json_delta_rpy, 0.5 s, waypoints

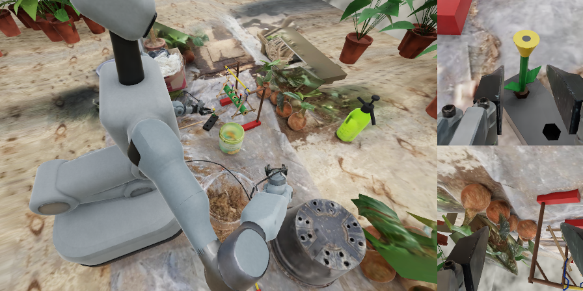R 506 -200 312, 50 62 -60, -86 46 -24, 59. L 395 493 107, 86 14 -50, 16 -99 0, 33. Camera 61 -565 1149, 21 56 -80, 94 -35 0

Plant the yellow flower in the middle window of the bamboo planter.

{"right": {"position": {"x": -0.1, "y": 0.1, "z": -0.1}, "rotation": {"roll": -0.1, "pitch": 0.1, "yaw": -0.1}, "grip": 0.59}, "left": {"position": {"x": 26.8, "y": 4.0, "z": -18.1}, "rotation": {"roll": 0.0, "pitch": 0.1, "yaw": 0.1}, "grip": 0.00}}
